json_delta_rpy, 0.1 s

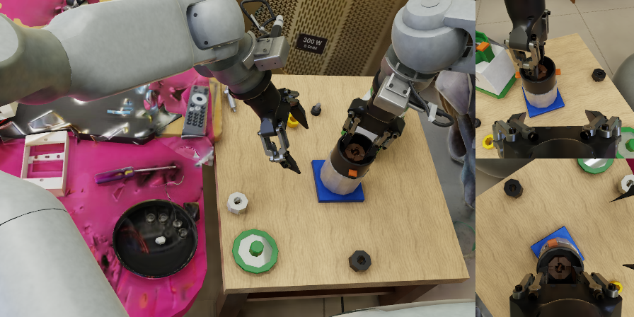R 464 -152 112, 0 0 -100, 51 86 0, 34. L 461 -50 126, -19 -61 -77, -95 30 0, 93. Camera 3 205 869, 50 -16 -85, -9 -99 14

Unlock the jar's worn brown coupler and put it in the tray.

{"right": {"position": {"x": 0.0, "y": 0.0, "z": -0.6}, "rotation": {"roll": 0.0, "pitch": 0.0, "yaw": 4.0}, "grip": 0.00}, "left": {"grip": 0.97}}
